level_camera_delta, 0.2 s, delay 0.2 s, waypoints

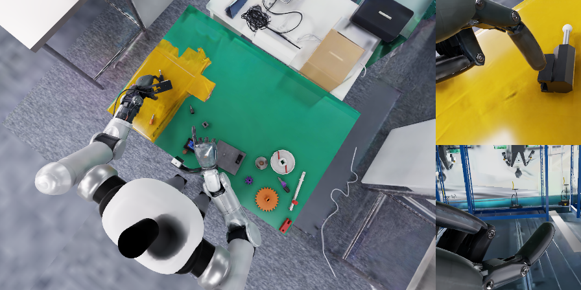R -79 817 144, -5 39 92, -5 -92 39, 98, tips 104 105 75, 61 168 147, 33 96 74, 11 104 76, -12 113 68. L -322 1066 452, 27 96 6, -13 9 -99, 85, tips 61 -108 113, -1 -167 154, -10 -96 73, -31 -98 75, -50 -97 68. Camera 1117, 1 99 13, 100 -1 0

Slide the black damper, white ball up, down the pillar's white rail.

R500500500498500500499t500500500i500501500 L505504505500500500505t500499500i500501500
